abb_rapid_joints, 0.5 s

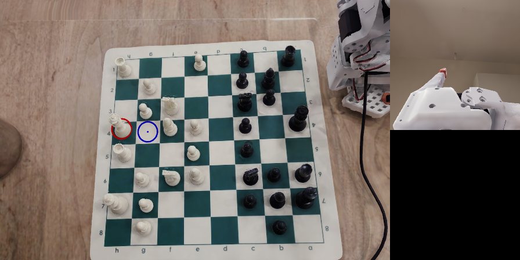R joints 2 -100 91 -109 96, -23 8 304, -46 3 89, 8 100 1, 116. Camera 201 262 558, 8 -35 -93, -100 3 -10
MoveAbsJ [1.6,-99.7,91.4,-109.5,95.5], vmax, fine, tool0;
g_MoveTo 115.6;

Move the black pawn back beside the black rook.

MoveAbsJ [6.4,-88.0,81.2,-80.1,81.1], vmax, fine, tool0;
g_MoveTo 96.4;
